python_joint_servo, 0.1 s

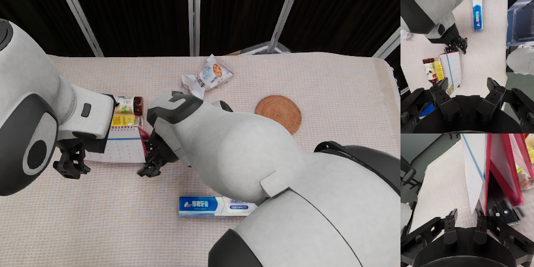R joints 39 31 -2 -123 82 132 -152, 368 188 35, -29 69 -67, 88 -8 -46, 40. L joints -1 -41 -1 -153 1 112 44, 329 245 309, -1 2 -100, -100 2 1, 85. Camera 168 9 853, 36 3 -93, 9 -100 1
right.servo_j([0.684, 0.544, -0.035, -2.151, 1.425, 2.304, -2.652])
right.gripper.move(0.040)
left.servo_j([-0.014, -0.707, -0.015, -2.673, 0.013, 1.958, 0.776])
left.gripper.move(0.085)

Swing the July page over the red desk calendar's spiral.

right.servo_j([0.648, 0.524, -0.040, -2.142, 1.364, 2.129, -2.479])
